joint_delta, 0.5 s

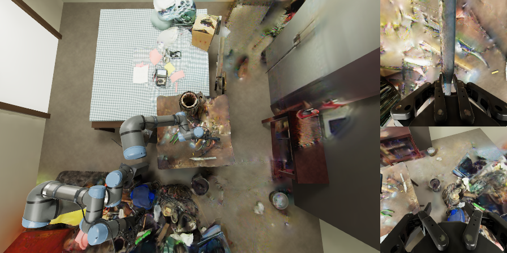R joints -73 -54 -111 -77 81 14, 373 -259 432, 49 -2 -87, -1 -100 2, 87. L joints -55 -106 -114 -49 90 23, 497 379 58, 0 0 -100, 20 -98 0, 30. Camera 480 245 1391, -5 14 -99, 94 35 0

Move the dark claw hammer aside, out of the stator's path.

L353549407543500277470
